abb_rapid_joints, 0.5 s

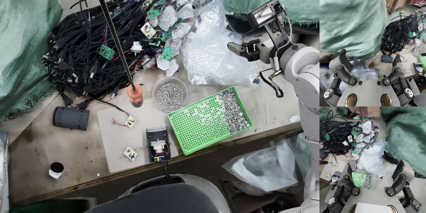R joints -79 -51 110 -125 -38 -5 77, 456 -343 318, 77 22 -60, 28 -96 0, 121. L joints 79 -52 -111 -125 36 -6 -76, 460 345 352, 79 -23 -57, -28 -96 -1, 121. Camera 217 -43 1054, 16 -5 -99, -28 -96 0
T_ROB_R: MoveAbsJ [-79.4,-50.7,110.2,-124.7,-37.6,-4.6,77.1], vmax, fine, tool0;
T_ROB_R: g_MoveTo 120.6;
T_ROB_L: MoveAbsJ [78.6,-52.3,-111.4,-124.5,35.9,-6.1,-75.7], vmax, fine, tool0;
T_ROB_L: g_MoveTo 120.6;

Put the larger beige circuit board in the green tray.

T_ROB_R: MoveAbsJ [-86.5,-44.6,110.2,-126.7,-30.4,-10.9,74.3], vmax, fine, tool0;
T_ROB_R: g_MoveTo 108.2;
T_ROB_L: MoveAbsJ [78.6,-44.6,-105.4,-120.2,31.1,-12.5,-72.1], vmax, fine, tool0;
